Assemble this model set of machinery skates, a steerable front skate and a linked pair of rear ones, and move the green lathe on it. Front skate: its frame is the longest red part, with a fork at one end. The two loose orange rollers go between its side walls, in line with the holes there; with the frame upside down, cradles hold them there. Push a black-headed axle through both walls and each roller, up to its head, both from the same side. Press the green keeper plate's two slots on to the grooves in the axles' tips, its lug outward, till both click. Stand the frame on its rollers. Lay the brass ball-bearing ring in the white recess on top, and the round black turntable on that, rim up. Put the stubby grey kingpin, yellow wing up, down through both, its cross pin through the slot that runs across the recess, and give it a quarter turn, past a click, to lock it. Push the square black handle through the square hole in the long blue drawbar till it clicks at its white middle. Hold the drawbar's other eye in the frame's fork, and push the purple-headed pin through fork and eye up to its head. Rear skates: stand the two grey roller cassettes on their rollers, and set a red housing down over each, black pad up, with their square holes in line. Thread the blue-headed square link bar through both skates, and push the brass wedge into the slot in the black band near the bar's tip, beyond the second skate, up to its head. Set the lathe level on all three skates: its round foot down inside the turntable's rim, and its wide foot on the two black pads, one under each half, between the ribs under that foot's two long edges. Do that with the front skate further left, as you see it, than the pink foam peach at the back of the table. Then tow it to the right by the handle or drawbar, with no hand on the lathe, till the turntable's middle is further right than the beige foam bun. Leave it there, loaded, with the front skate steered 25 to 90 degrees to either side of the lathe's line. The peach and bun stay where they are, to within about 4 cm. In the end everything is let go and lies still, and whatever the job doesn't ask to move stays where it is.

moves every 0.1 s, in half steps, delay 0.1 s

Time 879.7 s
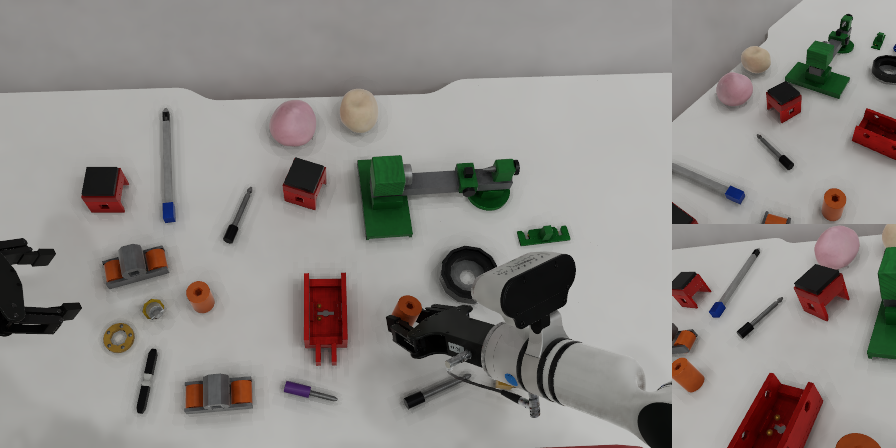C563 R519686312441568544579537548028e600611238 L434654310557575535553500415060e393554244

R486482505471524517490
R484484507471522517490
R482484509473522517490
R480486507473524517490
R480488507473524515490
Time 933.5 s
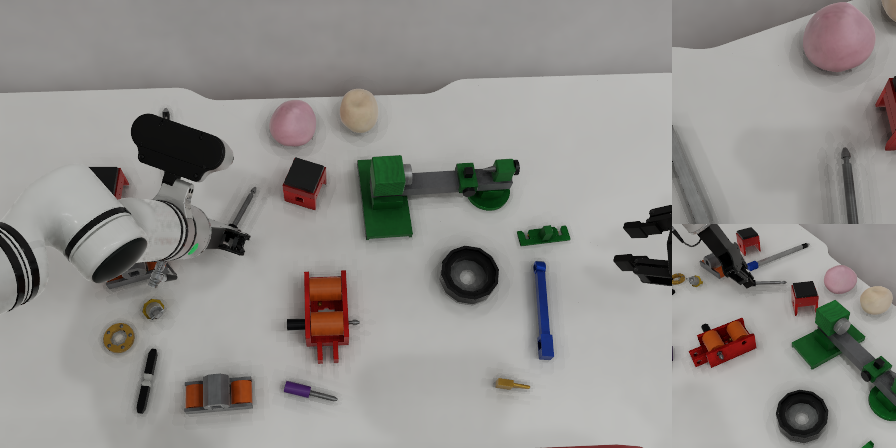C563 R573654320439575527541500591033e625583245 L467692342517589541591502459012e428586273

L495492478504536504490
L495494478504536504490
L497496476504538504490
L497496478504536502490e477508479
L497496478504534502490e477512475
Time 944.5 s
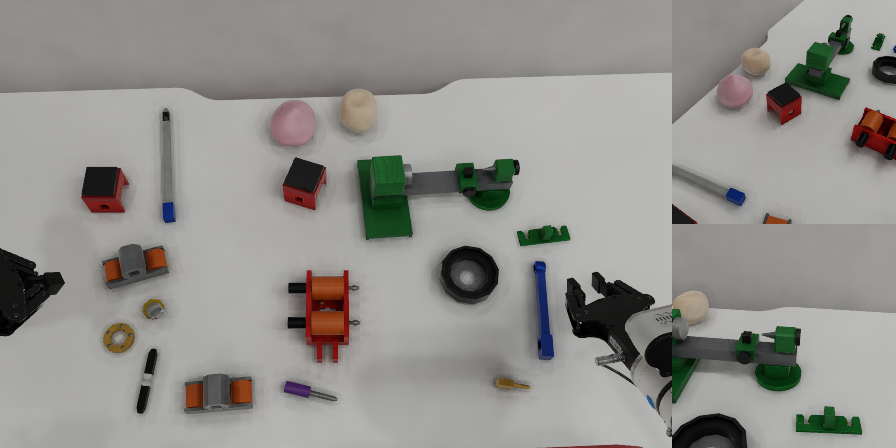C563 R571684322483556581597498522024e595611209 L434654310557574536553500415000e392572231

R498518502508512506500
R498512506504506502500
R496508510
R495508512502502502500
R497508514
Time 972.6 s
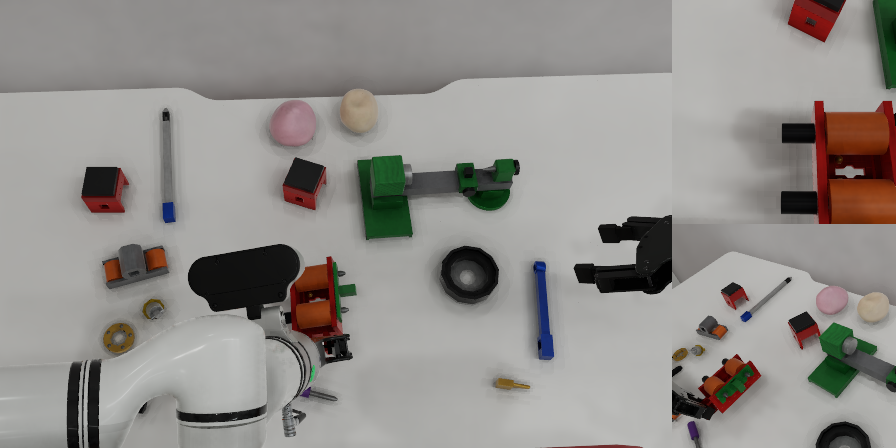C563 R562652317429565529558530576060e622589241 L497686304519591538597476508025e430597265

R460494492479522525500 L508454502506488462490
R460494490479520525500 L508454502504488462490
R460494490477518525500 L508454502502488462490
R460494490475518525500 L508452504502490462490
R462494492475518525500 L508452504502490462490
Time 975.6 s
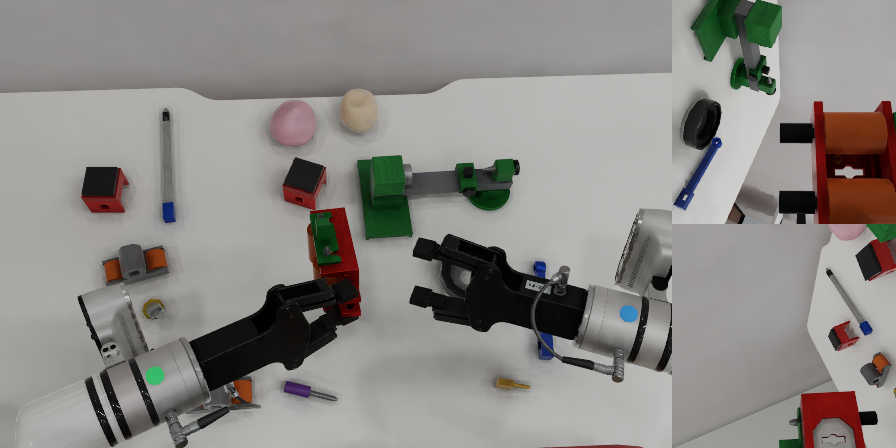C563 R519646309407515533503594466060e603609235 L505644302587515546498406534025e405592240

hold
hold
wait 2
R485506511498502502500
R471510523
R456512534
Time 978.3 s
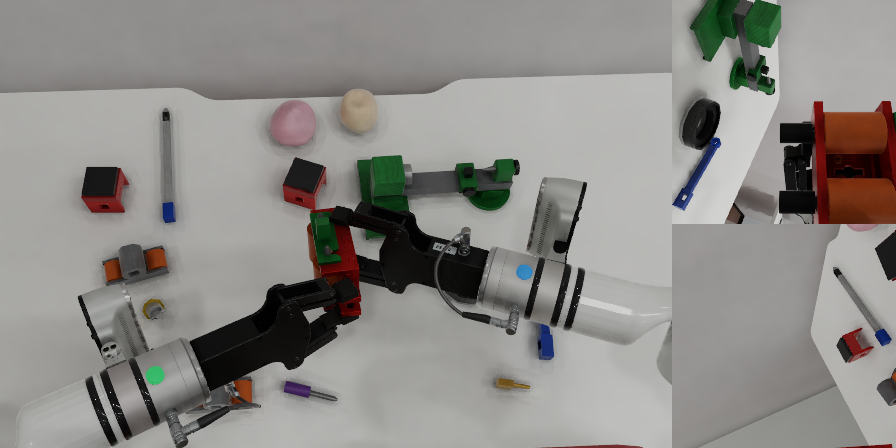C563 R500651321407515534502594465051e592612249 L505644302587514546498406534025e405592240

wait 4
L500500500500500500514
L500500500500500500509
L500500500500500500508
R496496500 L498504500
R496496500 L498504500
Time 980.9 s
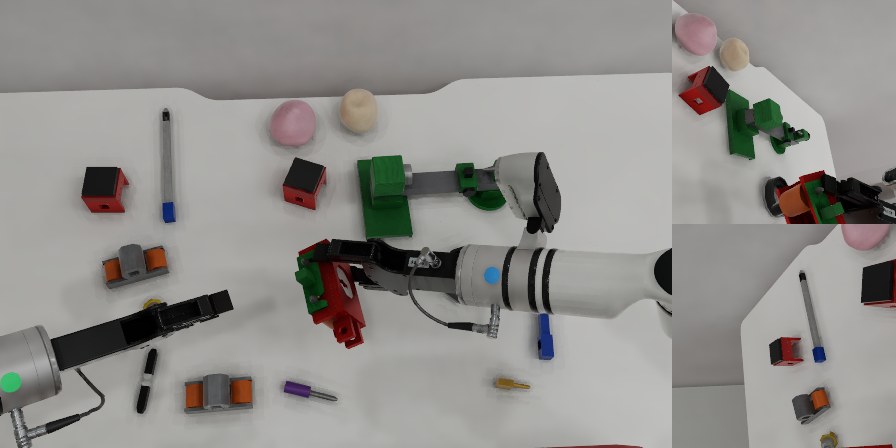C563 R499665318416548525549587500051e598604259 L472646302580540544551416483034e393572234

R498526500523486467490 L456510510523514529500
R498524500525486467490 L453508512523516529500
R500524502525486467490 L454510510521516529500
R500520502527484467490 L453508512523516529500
R498518504527482467490e481480531 L454510510521518529500
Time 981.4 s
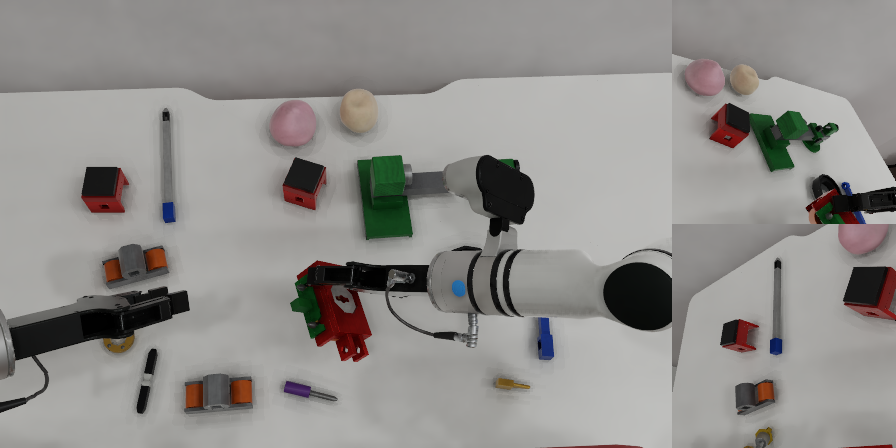C563 R499672317428565526569570517051e598596269 L462648304576550542565434461034e392566235

R494516502527480467490e474516503 L453510512521518529500
R492516502523484469490 L454508510521520529500
R492514500521486471490 L454508510519520527500
R494518500521486469490 L453508512519520527500
R492514500521486469490 L455510512519520527500
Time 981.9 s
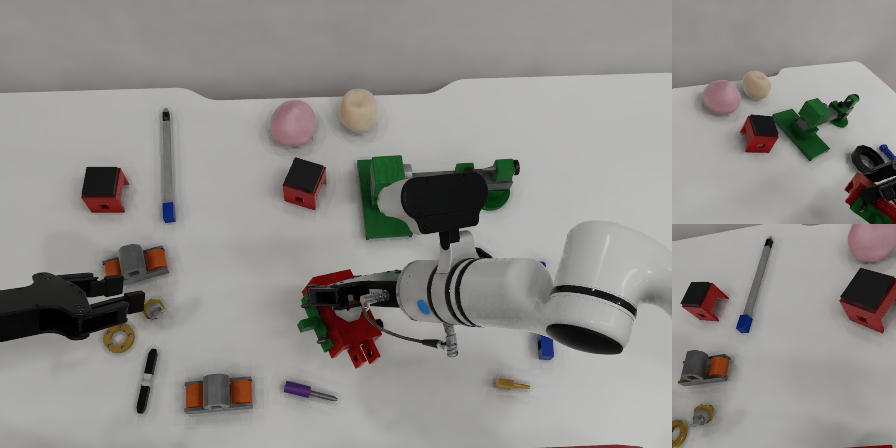C563 R499678317446578531582541539051e591597272 L451650306569560540569460440034e391561237

R490514500519486469490 L456510510519522527500
R492516500517486469490 L456508510517522527500
R494508502511490480490 L472504507509514516500
R496506504511492482490 L476504505507512514500
R500510506511492480490 L476506503509514516500
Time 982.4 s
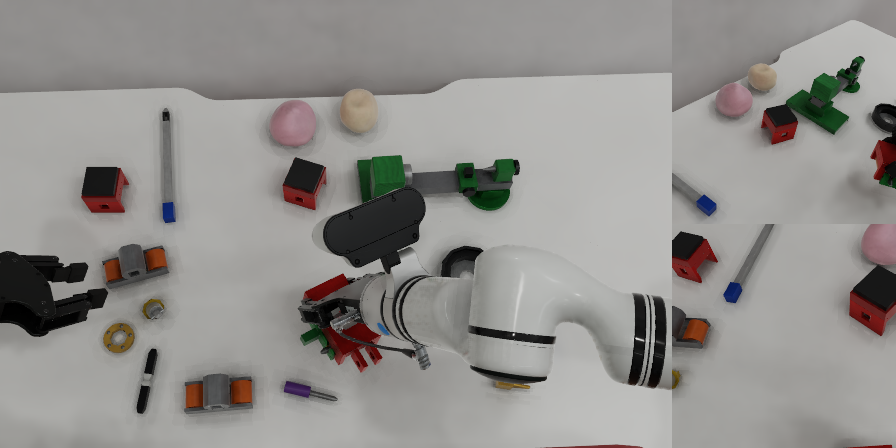C563 R499682317463585537585515551051e580599275 L442652309563568538564483425034e391559239

R496510502511490482490 L474506505509512514500
R496504504509492486490 L480506503506510510500
R498506506506496492490 L484504503506508508500
R496508506 L486504503506508508500
R500512506e494494508 L484504503504508508500
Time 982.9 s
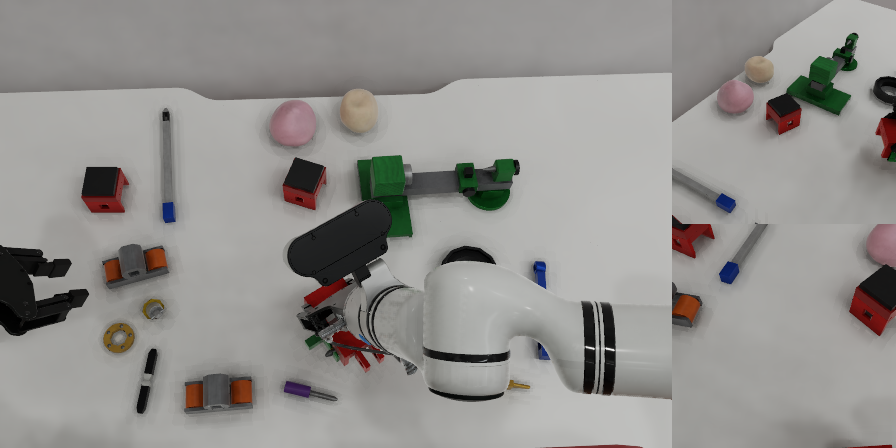C563 R498684317471587540583502556051e573598276 L437653310559572537557494418034e392558240

R500512504504498498490e492492508 L484504503506508510500
R500510506 L486504501506508510500
R498504506 L492504500502504506500
R496500506 L496502500
R498498506 L496504500
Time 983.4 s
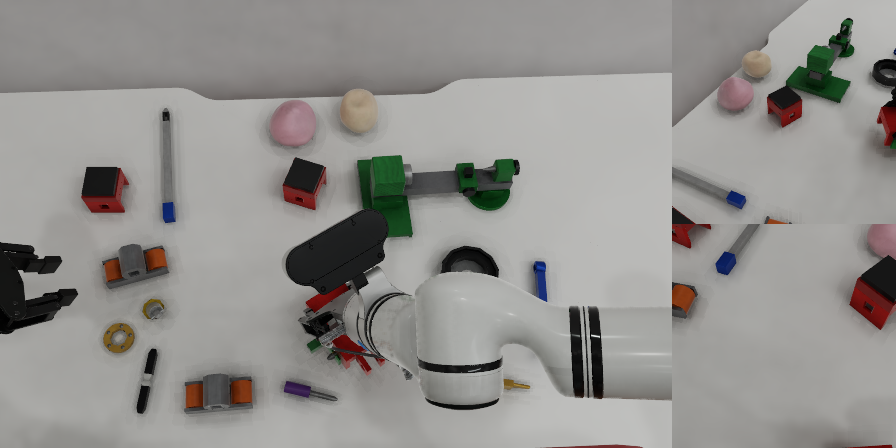C563 R499687316473587541583500556051e571598277 L434653310557574536553500415034e392557241

R498498506 L496504498
R498498506 L498504498
R498498506 L500504498
R500498504 L500502498
hold
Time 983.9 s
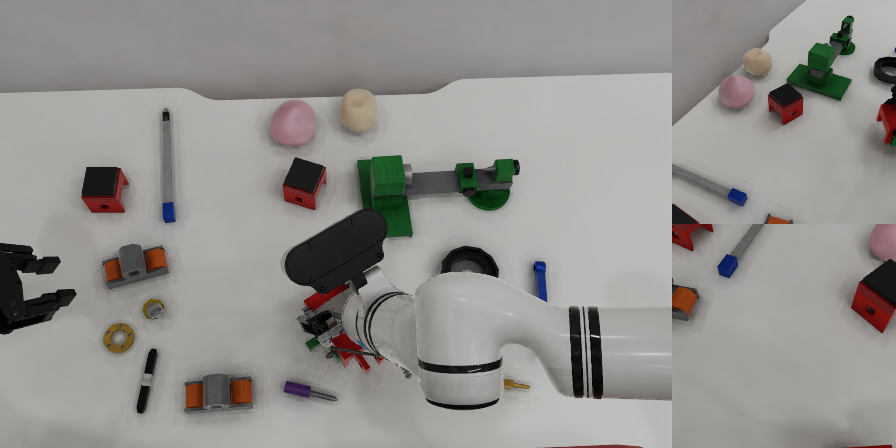C563 R498687317472587541583500556051e571598277 L434653310556574536553500415034e392557241

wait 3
R500510500
R500516500
R500520500
R498512498
R498510498
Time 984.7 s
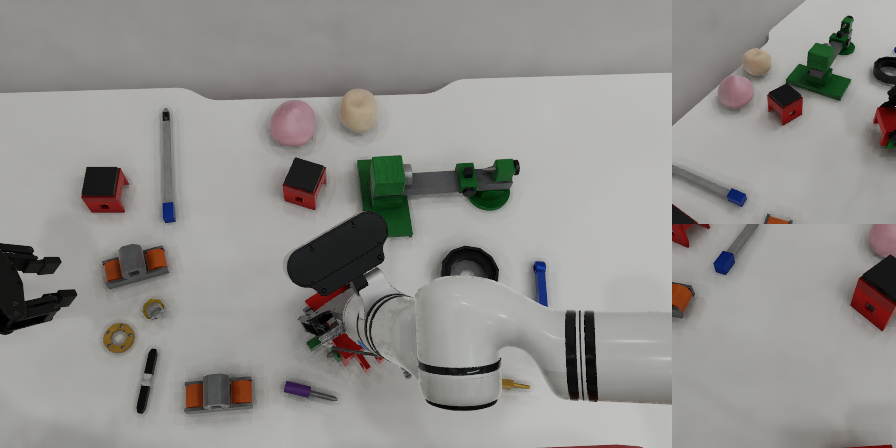C563 R498689318472587542583500556051e571599276 L434653310556574536553500415034e392557241

R498512498e492496504
R498510498e494494506
R498508500
R500510502
R500508498
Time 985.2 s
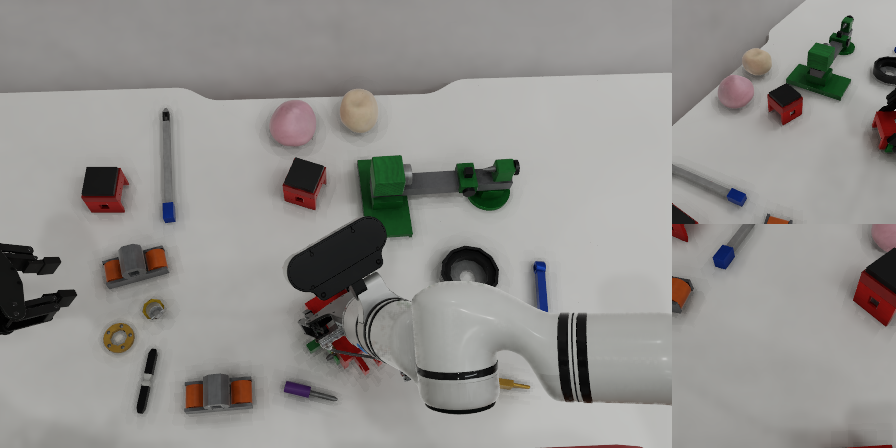C563 R498692318472586542583500556051e570598276 L434653310556574536553500415034e392557241

R498504496
hold
hold
R500502498498500500514
R500502498498500500510
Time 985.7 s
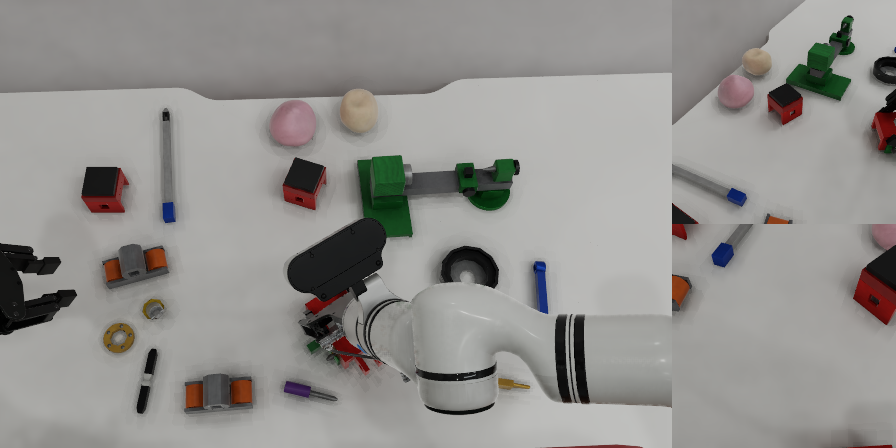C563 R498692318472586542583500556051e569599276 L434653310556574536553500415034e392557241

R498500498500502500509
hold
hold
hold
hold
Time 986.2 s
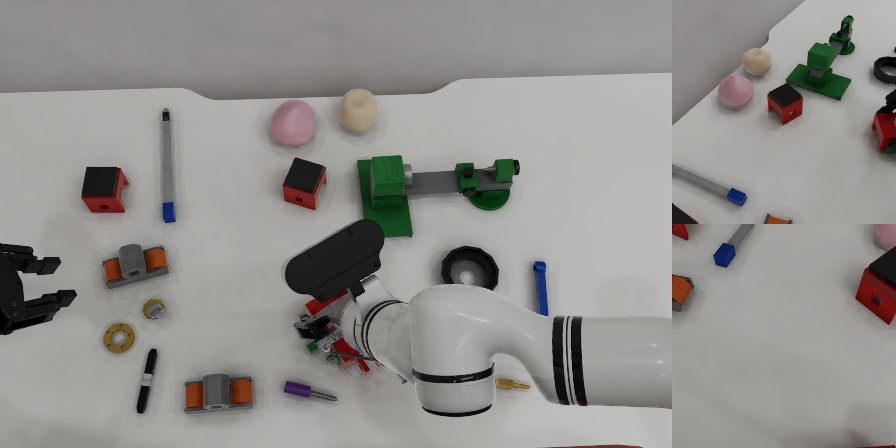C563 R498692317472586542583500556060e570599276 L434653310556574536553500415034e392557241

R506492496
R508482492
R511472486
R513466483
R519460473
R525458467
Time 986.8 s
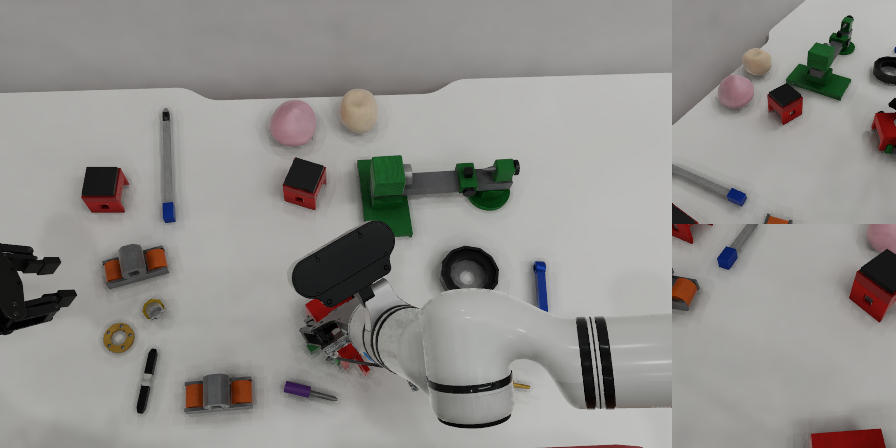C563 R500686314472587541583500556060e573597277 L434653310556574536553500415034e392557241

R528460461
R530464459
R519480477
R506494492
hold
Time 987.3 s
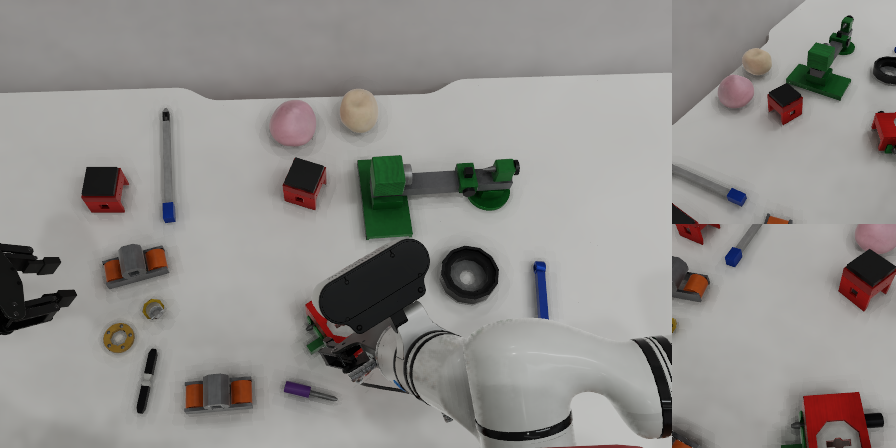C563 R506678306472587541583500556060e581596277 L434653310556574536553500415034e392557241

hold
hold
R516494503504494504500 L496514494496496504515
R530490507506490508500 L492528490490490508515
R554484512509488512500 L491538484485488513510
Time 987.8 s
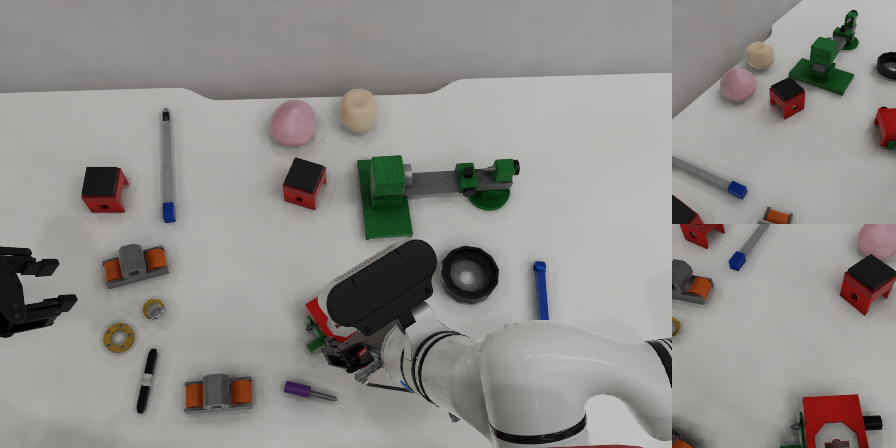C563 R508677307468585542581501559060e587595275 L433657309553577535557498418047e392556242

R563478515513486517500e616484451 L491540486485486515500
R564482511511488513500e605484445 L493534486489490514500
R564482511510488510500 L495532488491490514500
R563474515509486512500 L493534488489488514500
R575476517512486511500 L495536486489488514500
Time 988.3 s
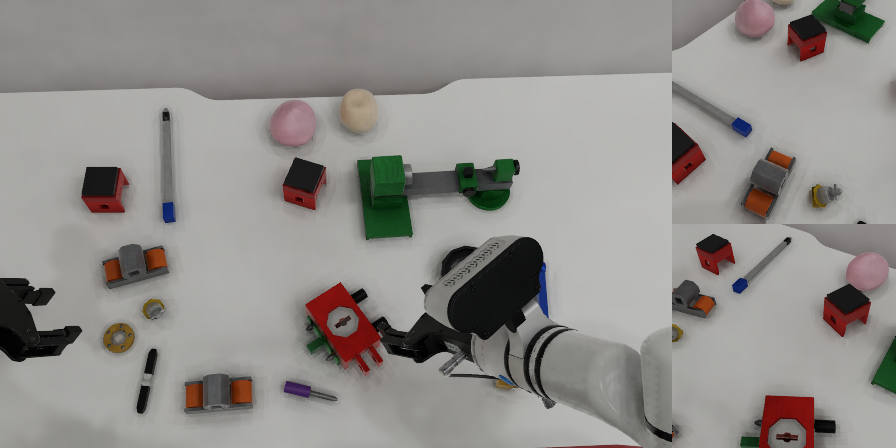C563 R521672309454576545573504568060e608590267 L430666305540586531566497425048e393553245

R546486508508492504500e548474462 L496520494494494508500
R548488510506492502500 L500522494494494508500
R552478512506488506500 L494532492491486514500e513500529
R577478521508486504500 L499538488491488516500e513508529
R548484512504492502500 L504520496498500508500
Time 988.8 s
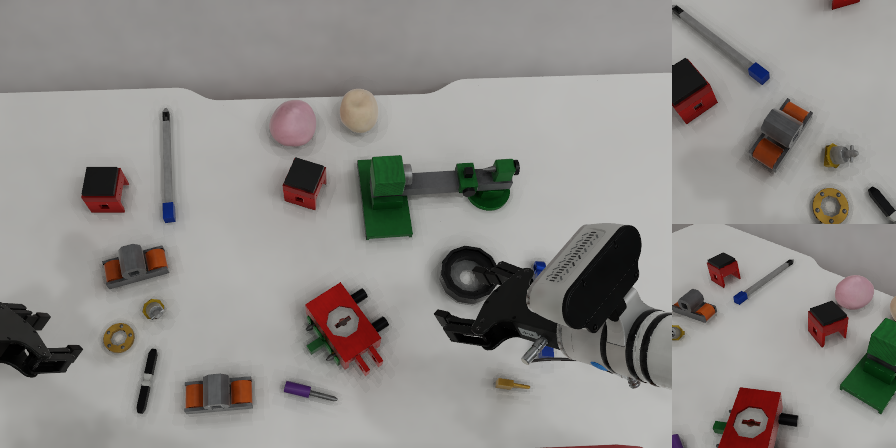C563 R535667312444570544565503576060e621579258 L428674302527592528576497435048e396551252

R548484512504492500500 L506516500500502504500
R554478510504488502500 L504520504498496504500
R577478519504486498500 L506524502
R548486512504492498500 L506514504
R544484512502492498500 L502504502
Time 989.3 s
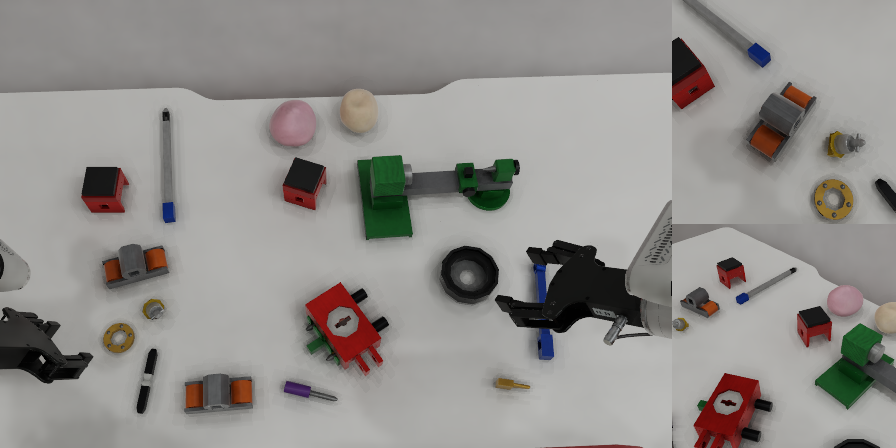C563 R548663315440568541558501582060e626568256 L429678302523594526577499436048e398554255

R554478510500486498500
R575476519500486494500
R546486512500492496500 Le491514484
R538488510500492496500 Le489516479
R536486506498488496500
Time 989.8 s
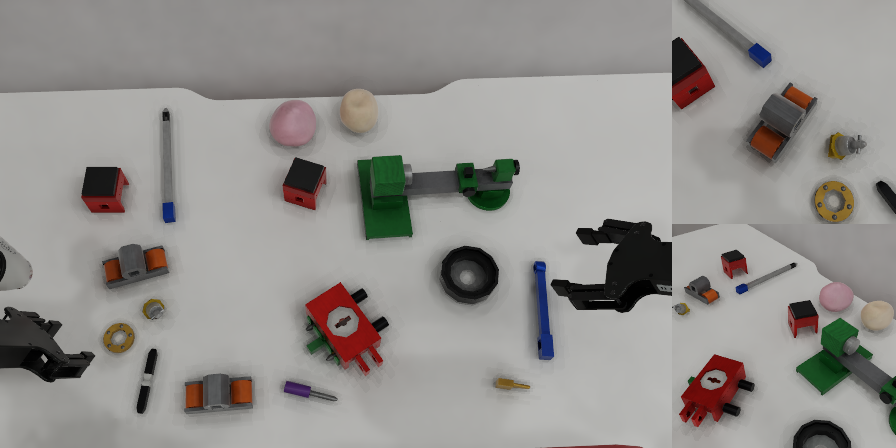C563 R560658317438570536550500587060e627560257 L429679302523594527577499436048e397556254

R544486512498490494500
R534488509498492494500
R528490507500494496500 Le489520477
R518492505e504502494 Le489522473
R516496503498496498500e504506492 L496502498
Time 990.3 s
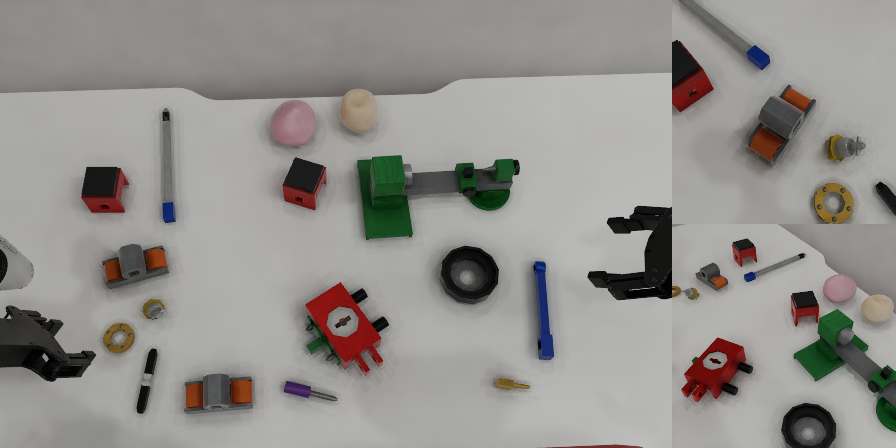C563 R568655319438572530544500590060e626556259 L429679302523594527576499435048e396558251

R514494505
R514494505500496498500
R512494503500496498500 Le493520480
R514494505500496496500 Le493522478
R512496503 L498502498
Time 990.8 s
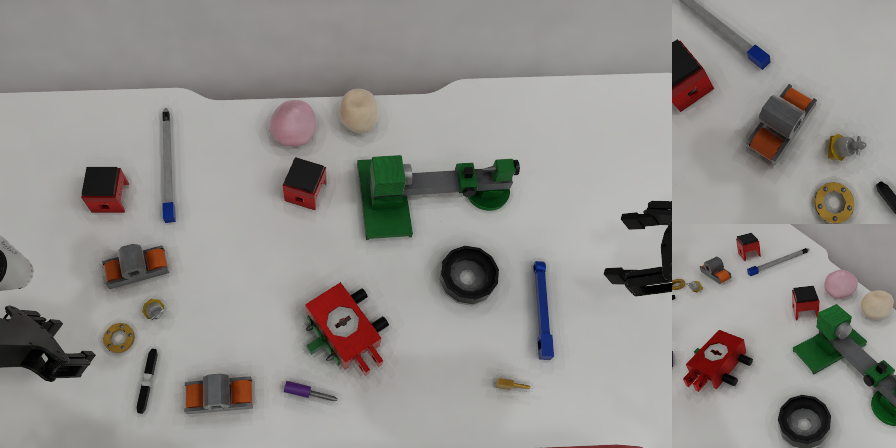C563 R571654320438574528541500591060e626556259 L429679302523594527576499435048e395560249

R506498502
hold
hold
hold
hold
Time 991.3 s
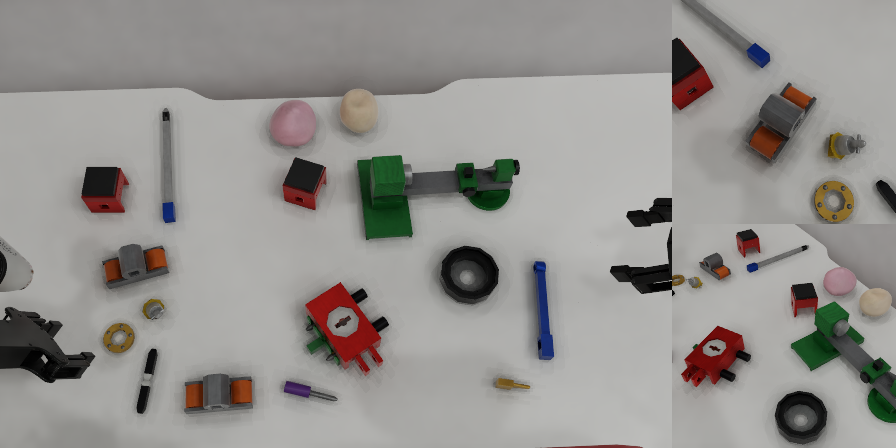C563 R573654320439574528541500591060e626555259 L429679302523594526577499436048e395561248

hold
hold
L508514508500498502500
L515528519
L527542529
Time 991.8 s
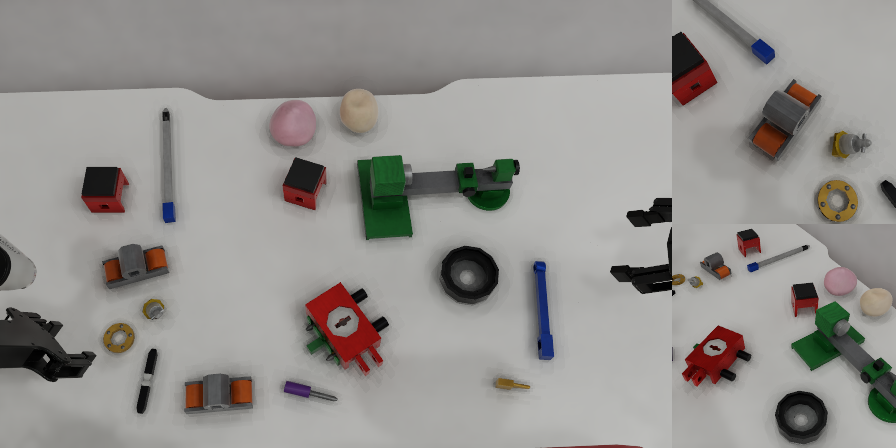C563 R573654320439574527541500591060e626555259 L429681303522594526578500437048e395563249

L527544531e521558519
L521534519e516548509
L515530513
L512530511
L511526513
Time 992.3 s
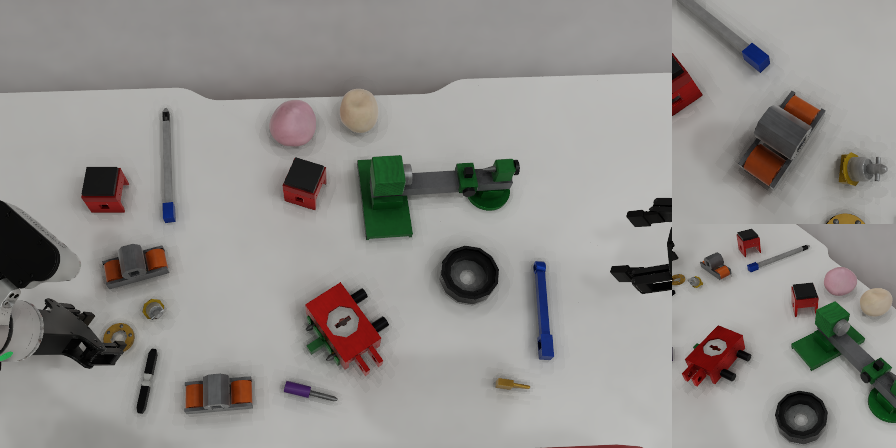C563 R573654320439574527541500591060e626555259 L434690308522594527577500436048e400573253

L510516510
L508514508
L506514506
L506514504
L504510504
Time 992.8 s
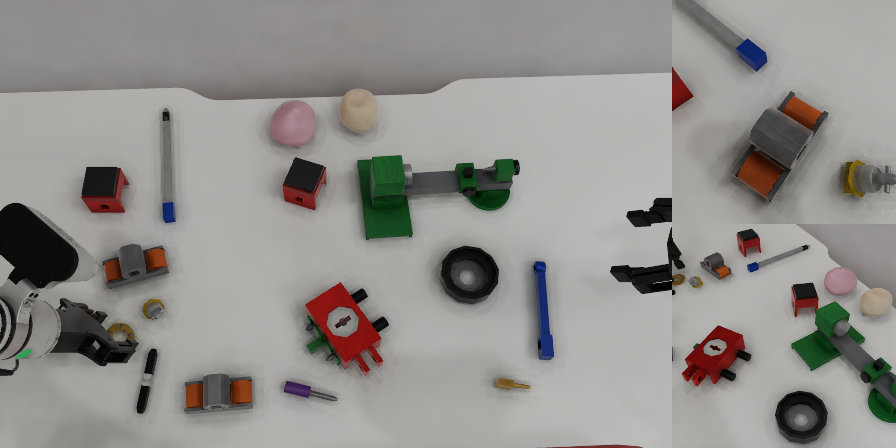C563 R573654320439574527541500591060e626555259 L435694310522594527577500436048e402578254

L504510504
L504512504
L504512502
L504506502498500500495
L502502500498500500495
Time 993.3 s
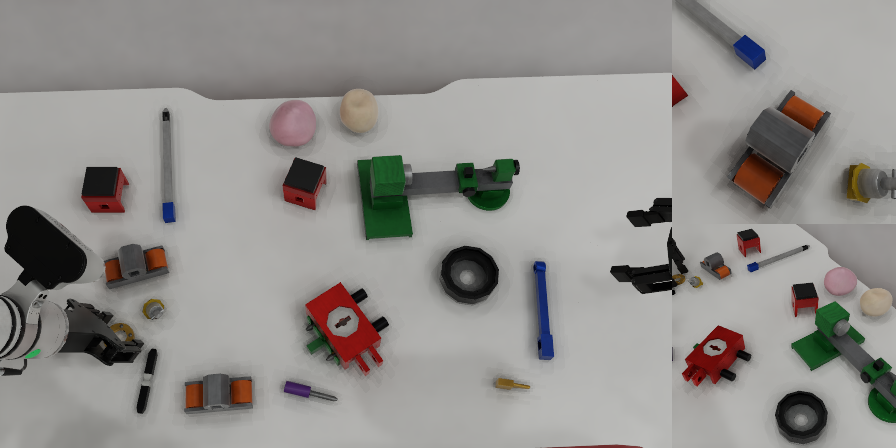C563 R573654320439574527541500591060e626555259 L436697311522594526577500436048e404580255

L502498502500500500490e500506494
L502498502502500500490e498506492
L502500500500500498490
L502500498500502498490
L498500500500498500490
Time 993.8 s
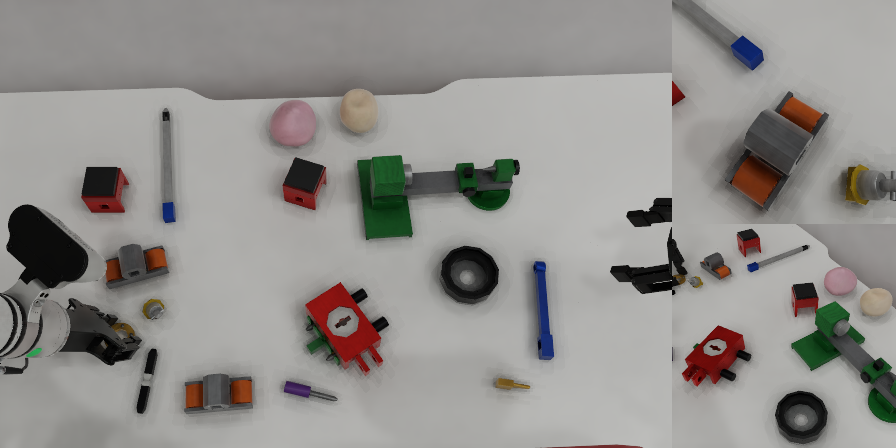C563 R573654320439574527541500591060e626555259 L436697311522594526577500436036e404581254

L500500500500500500495
L500500500500502500495
L500500500500500500495
L500500500500500500505
hold
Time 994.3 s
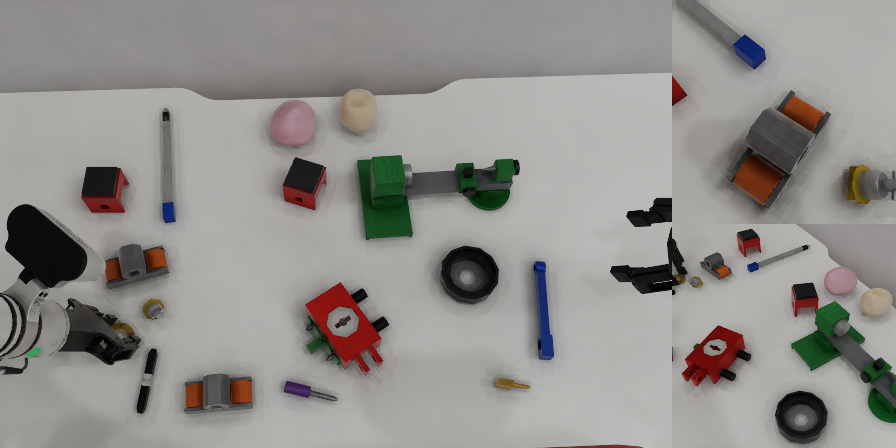C563 R573654320439574527541500591060e626555259 L436697311522594526577500436036e404581254

hold
hold
hold
L500484500
L500468500
L518450503502504502500
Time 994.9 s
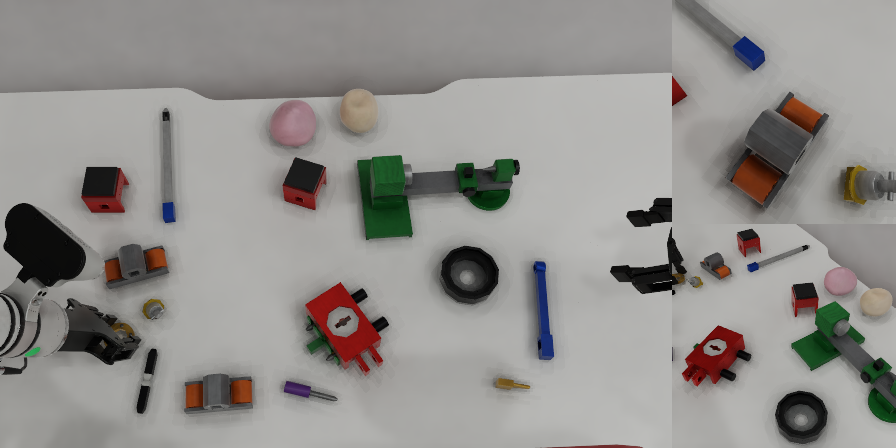C563 R573654320439574527541500591060e626555259 L436695311522594526577499437036e404580254

L536440502500508502500
L568436505502516500500
L582440506502516502500
L586462504502516502500
L580480504502514502500e523510525
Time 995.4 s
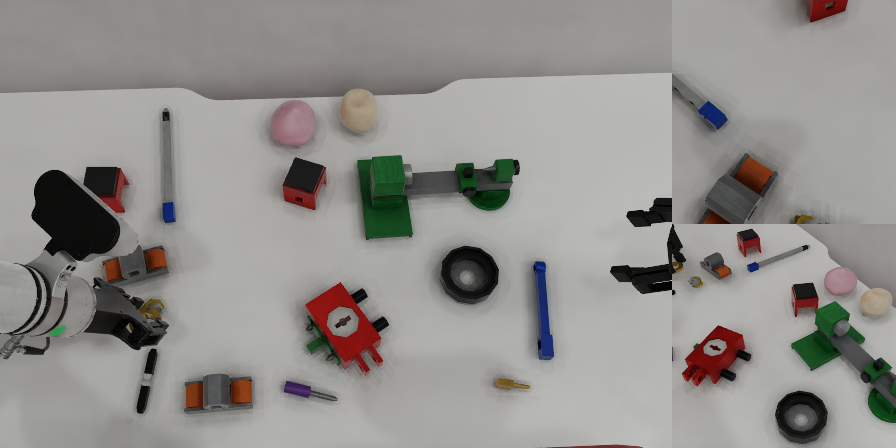C563 R573654320439574527541500591060e626555259 L452681312524594525573500431036e404571261

L574492499500512500500e525522521
L580494502500510498500
L578496503500510500500
L580498504502512500500
L580498504502510500500
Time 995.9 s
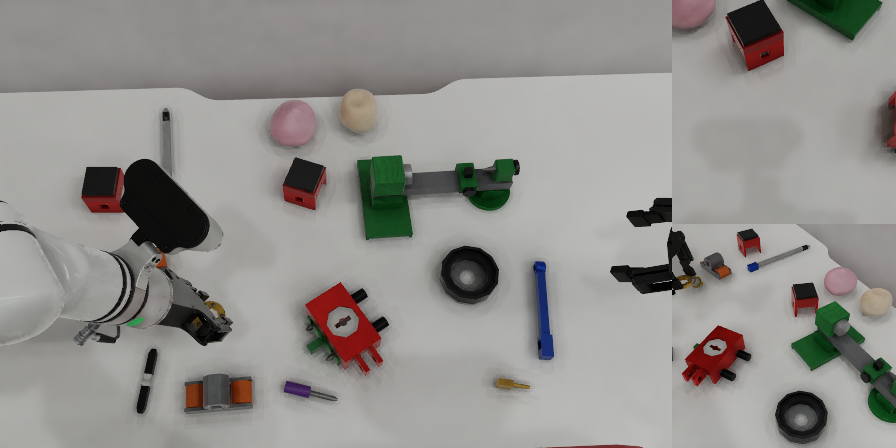C563 R573654320439574527541500591060e626555259 L468680312525594523568500426036e411574267

L578498503500510500500
L578496505500510500500
L578498505502510500500e549524522
L578498503502510500500e549526520
L574498501500508498500
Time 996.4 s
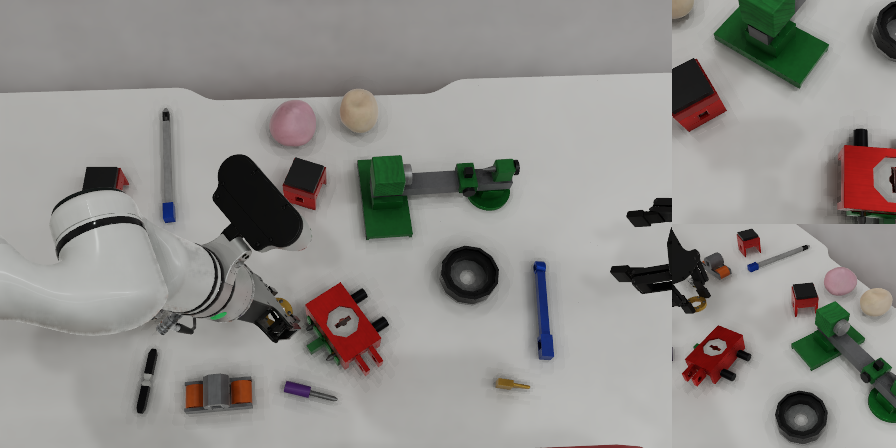C563 R573654320439574527541500591060e626555259 L487680312526594521562500421036e422578274

L548498504
L538502504500506500500
L536506502
L542504500502504500500
L532502501502504500500
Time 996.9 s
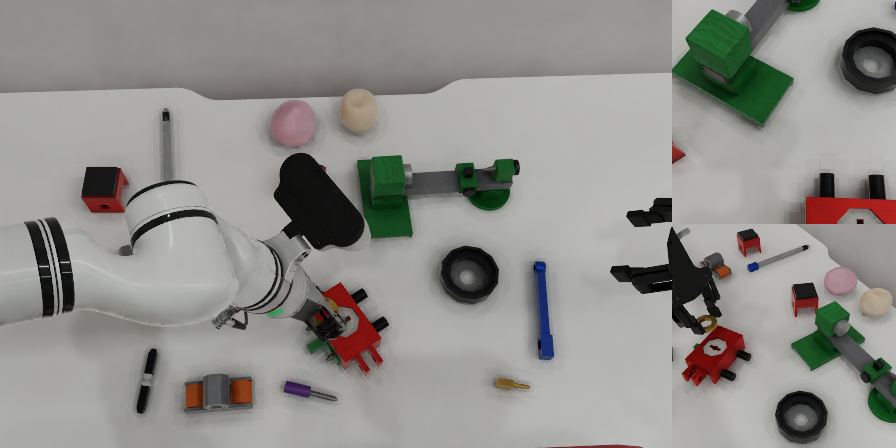C563 R573654320439574527541500591060e626555259 L499681313528594520558500419036e431581277

L524502503
L514502503
L508506500500502500500
L504512500
L504514500
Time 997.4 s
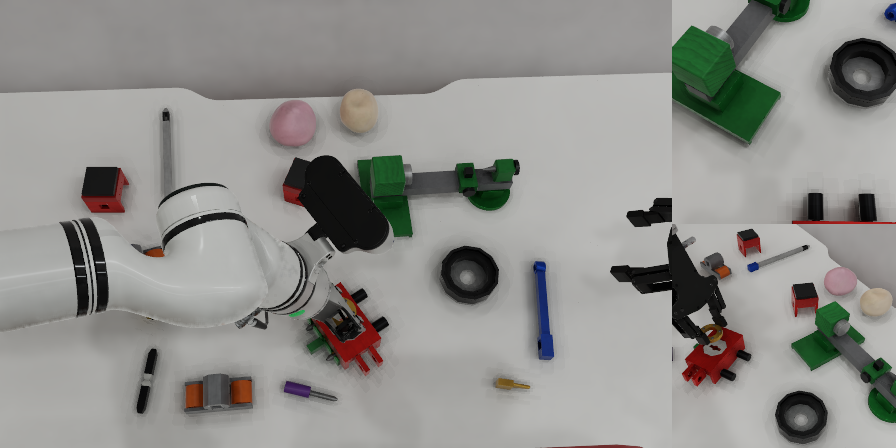C563 R573654320439574527541500591060e626555259 L504682313528594520557500418036e435583278

L502516498
L502516500
L500510500
L500504500
hold
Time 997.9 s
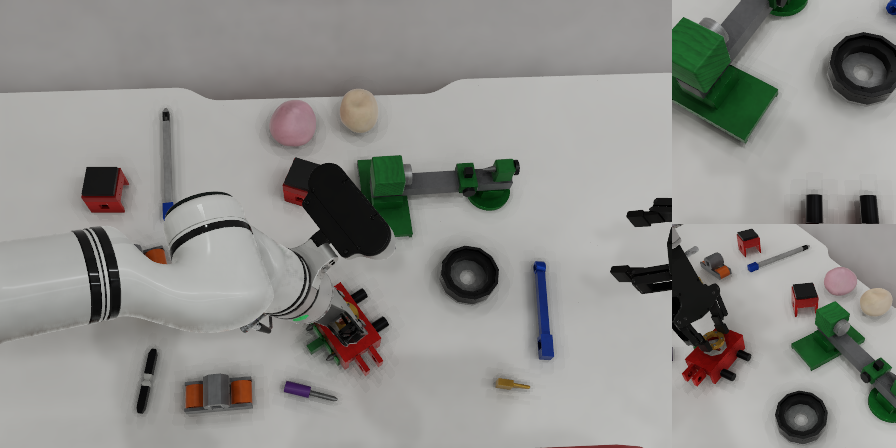C563 R573654320439574527541500591060e626555259 L504685313528594520557500418036e435585276

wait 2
L500504500509502488500
L502506502515500477500
L494510496517498473500
L498506498517498473500
L498508496509500484500
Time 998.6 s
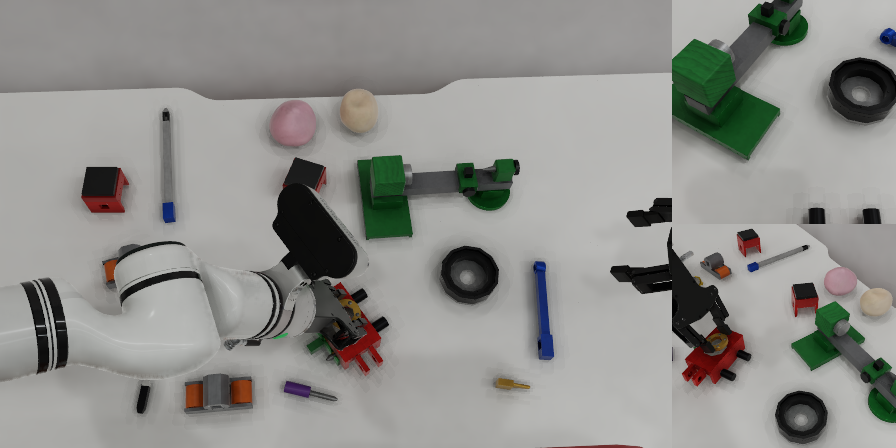C563 R573654320439574527541500591060e626555259 L505686314542586529557500418036e428589270

L498508498
L498502500
L496502496
L496500496
L496500496
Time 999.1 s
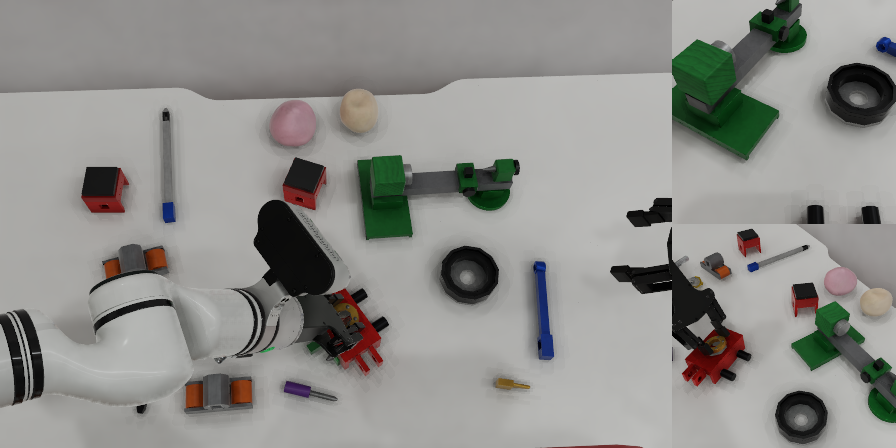C563 R573654320439574527541500591060e626555259 L504687313546583531557500418036e424592266

L496500498
hold
L498502500493500512500
L500504500485500523500
L504504502481500529500
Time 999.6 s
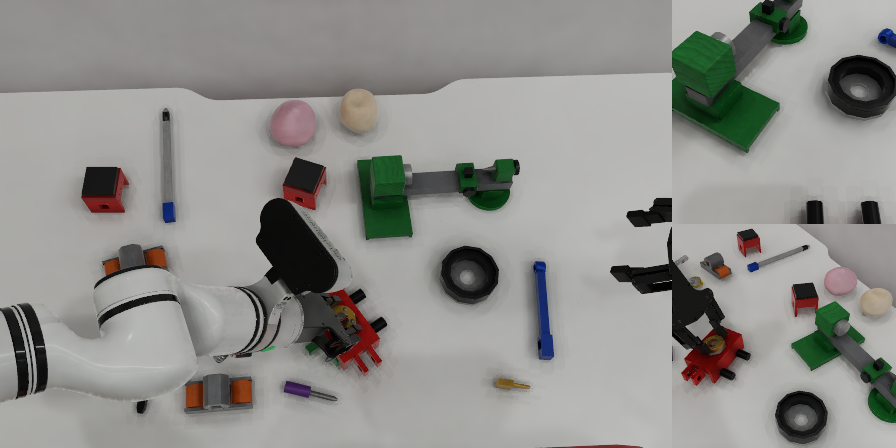C563 R573654320439574527541500591060e626555259 L503687313539588527557499418036e427590269

L504504502481502529500e576476547
L504502502489502518500e545492522
hold
hold
hold
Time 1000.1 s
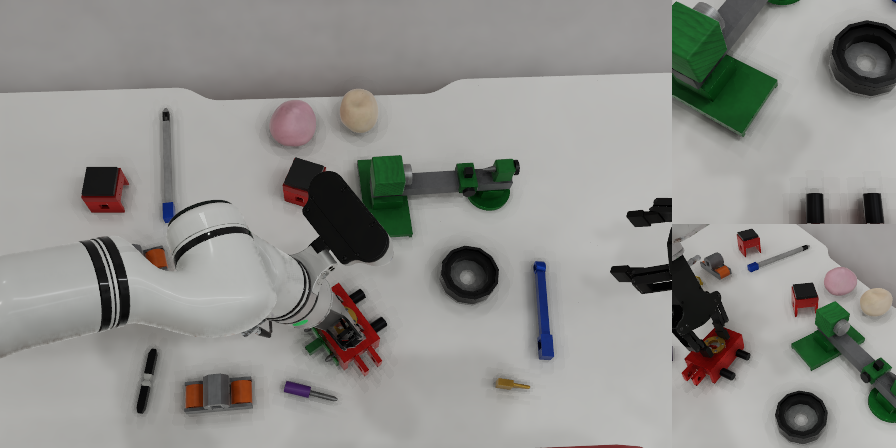C563 R573654320439574527541500591060e626555259 L504688313528594519557500418036e437587276

L500500500500500500514
L500500500500500500507
hold
hold
hold
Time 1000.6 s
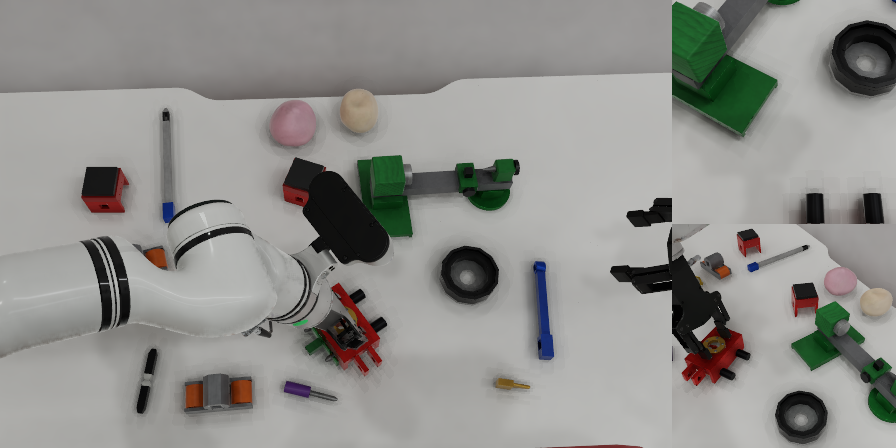C563 R573654320439574527541500591060e626555259 L504688313528594519557500418043e437586276

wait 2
L496488498
L494478496
L488468495
L486462493
L477456487
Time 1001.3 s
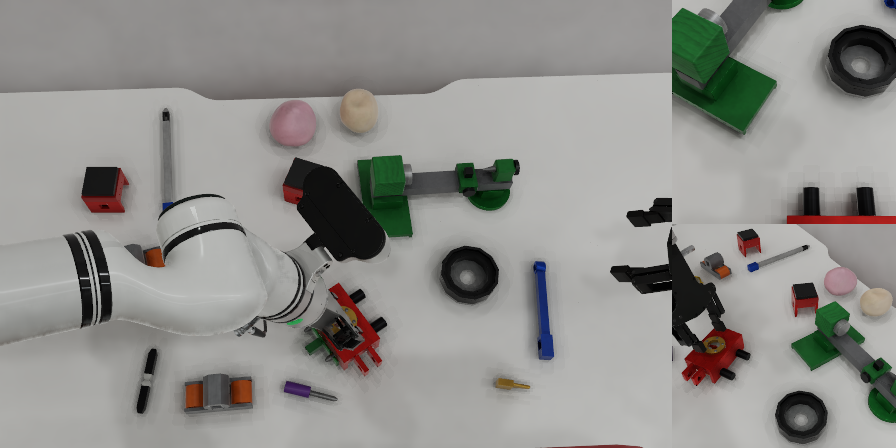C563 R573654320439574527541500591060e626555259 L502684312528594519557500418043e434584276

L469452481
L463452478
L463454478
L477474487
L490492496
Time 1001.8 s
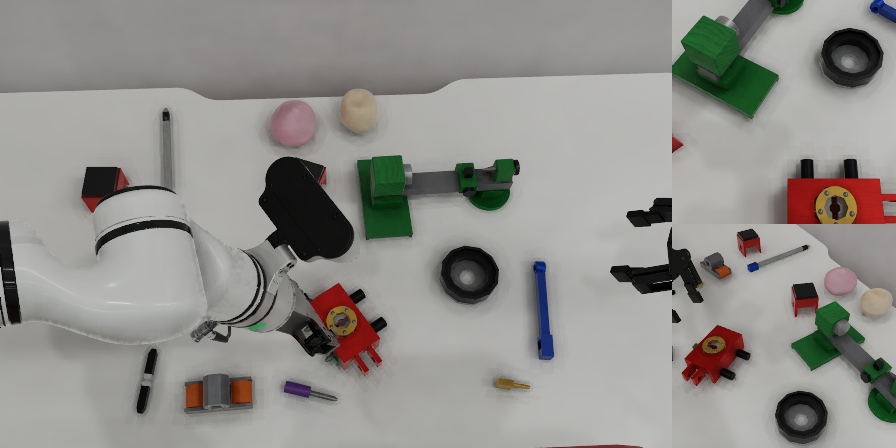C563 R573654320439574527541500591060e626555259 L495673307528594519556500417043e425577276

hold
hold
hold
R488508499494502494465 L482496501502500496500
R474516499490504490465 L466490503504500494500
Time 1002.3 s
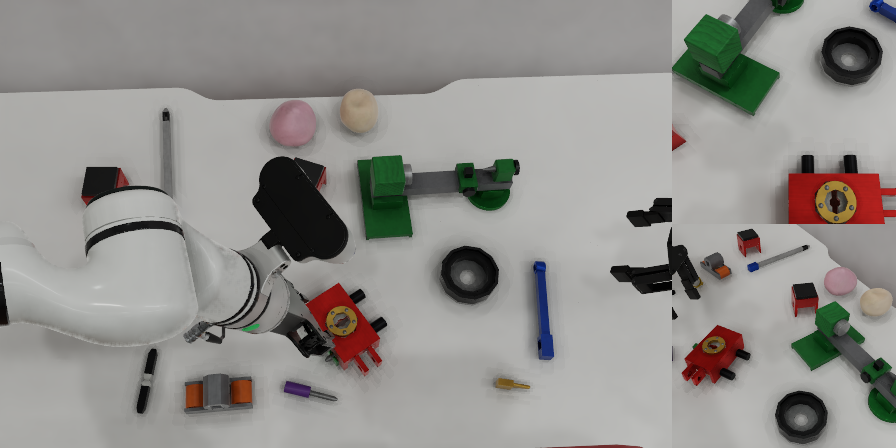C563 R572655320440576527542501591049e624554261 L494672306529594519556500417043e421576273

R460520498489506483476 L444484506506500492500
R456526496487508479494 L436480505506500490500
R456522496489504481500e464478546 L434482503504498490500
R458522498491504482500e462488544 L434480503504500490500
R456524498491504482500 L432478505506500490500
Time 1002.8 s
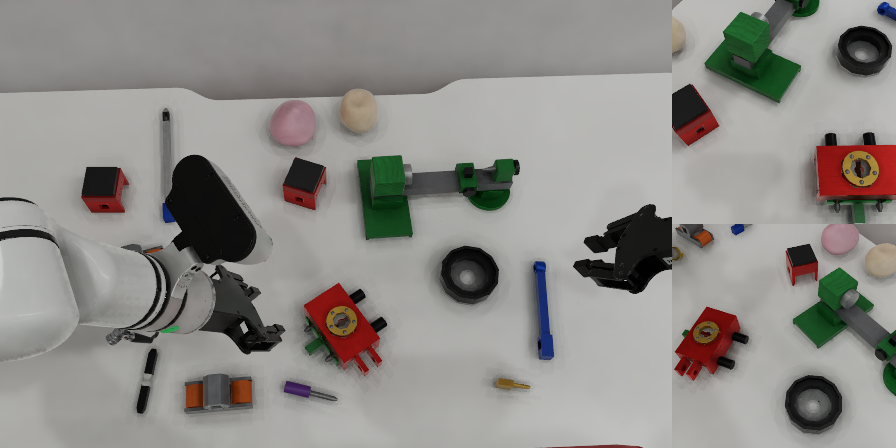C563 R564660319453586522550505587025e618549270 L481668307536591523555500416043e408571265

R450524498491504482500 L426478509506498490500e447474440
R468516497497500488500 L452488504504496492500e468488459
R466514497496498490500 L450488506502494492500
R464522496491506486500 L444482504504500490500
R452524498491504482500 L422480509506496490500
